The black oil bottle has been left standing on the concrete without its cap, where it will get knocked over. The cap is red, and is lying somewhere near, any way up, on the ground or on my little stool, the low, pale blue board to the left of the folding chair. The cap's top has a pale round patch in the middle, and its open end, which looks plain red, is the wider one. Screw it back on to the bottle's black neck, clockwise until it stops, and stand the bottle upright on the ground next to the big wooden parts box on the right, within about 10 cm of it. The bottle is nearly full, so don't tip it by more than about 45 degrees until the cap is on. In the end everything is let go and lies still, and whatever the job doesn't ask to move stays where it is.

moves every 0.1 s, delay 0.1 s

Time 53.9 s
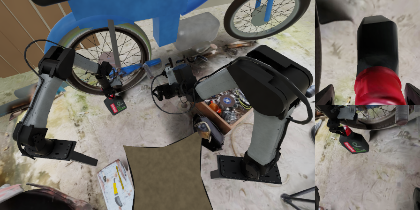C560 R499648356437562546575535556096 L410708393499600502546502411073

L502504489
L501504489
L501504490
L501504490
L501504490
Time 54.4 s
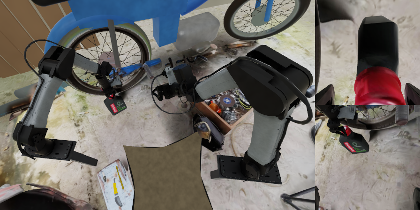C560 R499648356437562546575535556096 L410708393499600501548502412073

L501504490
L501504490
L501504491
L501503494
L501502497
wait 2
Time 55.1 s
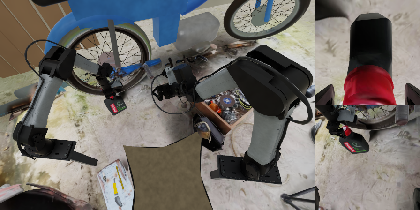C560 R499648356437562546575535556096 L410709390499600500548500412073

hold
L500500500500500500460
L500500500500500500460
L500500500500500500460
L500500500500500500460
L500500500500500500460
